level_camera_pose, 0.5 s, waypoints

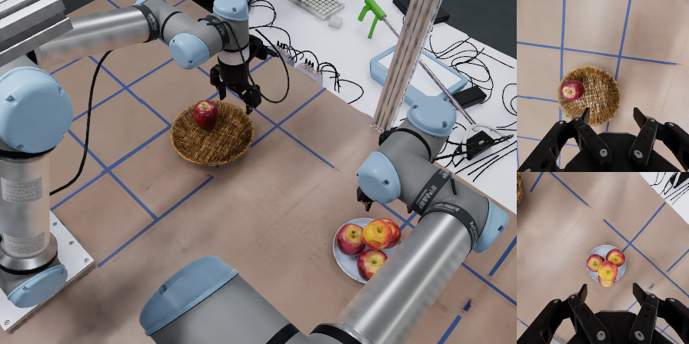R 285 861 489, 0 100 0, 100 0 -6, 88. L -61 902 837, 0 100 0, 80 0 -60, 88. Camera 1087, 0 83 56, 100 0 0
R571715372500600500600500494088 L485726459500600500580500440088

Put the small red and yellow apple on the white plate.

hold
